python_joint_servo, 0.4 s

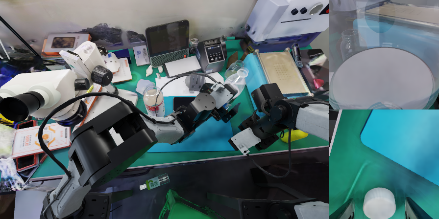R joints 11 92 47 -46 0 -114, 240 -263 19, 0 -1 -100, 82 57 -1, 50. L joints -54 134 74 48 -4 0, 375 -180 89, 63 -75 -19, -77 -64 0, 98. Camera 78 31 596, 42 2 -91, 4 -100 -1
right.servo_j([0.190, 1.602, 0.826, -0.798, 0.003, -1.985])
right.gripper.move(0.050)
left.servo_j([-0.940, 2.337, 1.300, 0.841, -0.064, -0.009])
left.gripper.move(0.098)

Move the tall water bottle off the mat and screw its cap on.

right.gripper.move(0.043)
left.servo_j([-0.935, 2.337, 1.299, 0.838, -0.052, -0.007])
left.gripper.move(0.089)
